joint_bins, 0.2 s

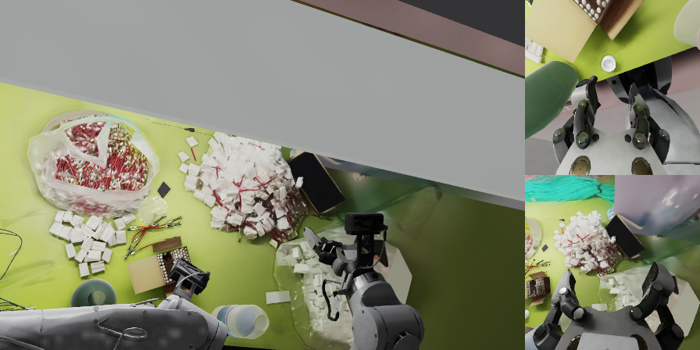R joints -89 -78 93 -126 -76 -2 64, 458 -249 193, 80 11 -59, 14 -99 0, 121. L joints 29 -60 -3 -115 32 57 -84, 244 64 80, 0 0 -100, -44 -90 0, 51. Camera 267 239 1067, 28 -34 -90, 5 -93 37

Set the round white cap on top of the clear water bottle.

128 128 128 128 128 128 128 255 132 127 128 134 127 123 134 105
